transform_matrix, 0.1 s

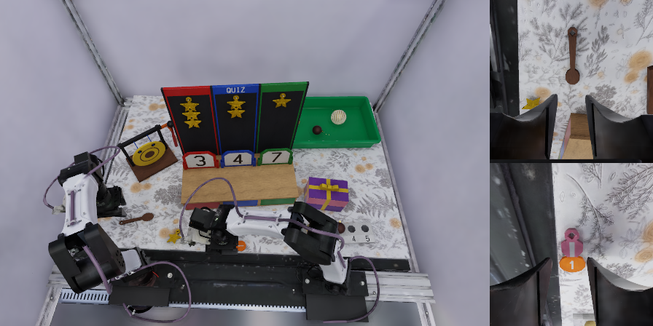R 105 28 25, -2 10 -100, 100 5 -1, 44. L 181 391 114, -4 13 -99, 96 27 -1, 36. Camera -148 -20 999, 51 1 -86, 4 -100 1
right matrix: -0.045 0.999 -0.017 0.105 0.994 0.046 0.097 0.028 0.098 -0.012 -0.995 0.025; gripper: 0.044
left matrix: -0.266 0.963 -0.042 0.181 0.954 0.269 0.130 0.391 0.137 -0.006 -0.991 0.114; gripper: 0.036

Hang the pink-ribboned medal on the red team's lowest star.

right matrix: -0.065 0.998 -0.009 0.107 0.988 0.065 0.138 0.038 0.138 0.000 -0.990 0.021
left matrix: -0.266 0.963 -0.042 0.181 0.954 0.269 0.131 0.391 0.137 -0.005 -0.991 0.114; gripper: 0.034
